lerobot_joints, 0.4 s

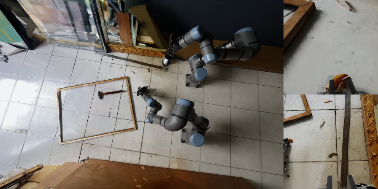R joints -73 -54 -112 -79 82 16, 372 -370 420, 45 -1 -89, -2 -100 0, 22. L joints -107 -132 -114 17 66 25, 575 -128 16, 45 -56 -69, -78 -62 0, 19. Camera 505 205 1368, 3 -20 -98, -99 -14 0
{"right_j1.pos": -72.5, "right_j2.pos": -54.0, "right_j3.pos": -112.2, "right_j4.pos": -78.6, "right_j5.pos": 81.6, "right_j6.pos": 16.3, "right_grip.pos": 25, "left_j1.pos": -107.3, "left_j2.pos": -132.1, "left_j3.pos": -114.3, "left_j4.pos": 17.2, "left_j5.pos": 66.5, "left_j6.pos": 24.8, "left_grip.pos": 22}

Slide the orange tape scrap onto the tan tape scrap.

{"right_j1.pos": -72.5, "right_j2.pos": -54.0, "right_j3.pos": -112.2, "right_j4.pos": -78.6, "right_j5.pos": 81.6, "right_j6.pos": 16.3, "right_grip.pos": 25, "left_j1.pos": -109.2, "left_j2.pos": -134.3, "left_j3.pos": -108.9, "left_j4.pos": 14.4, "left_j5.pos": 67.7, "left_j6.pos": 23.3, "left_grip.pos": 22}
